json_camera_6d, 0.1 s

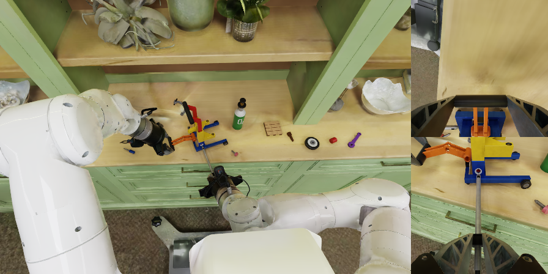R 32 143 813, -22 -23 95, 94 -30 15, 14. L -136 25 863, 41 32 86, -33 -82 47, 60. Camera 809, 0 -50 -87
{"right": {"position": [0.032, 0.143, 0.813], "rotation": [-0.247, -0.928, -0.280, 0.944, -0.296, 0.149], "gripper": 0.014}, "left": {"position": [-0.136, 0.025, 0.863], "rotation": [-0.850, 0.476, 0.224, -0.335, -0.818, 0.468], "gripper": 0.060}}

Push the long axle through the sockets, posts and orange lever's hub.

{"right": {"position": [0.032, 0.143, 0.813], "rotation": [-0.248, -0.927, -0.280, 0.943, -0.297, 0.149], "gripper": 0.000}, "left": {"position": [-0.134, 0.025, 0.865], "rotation": [-0.850, 0.477, 0.224, -0.337, -0.818, 0.466], "gripper": 0.018}}
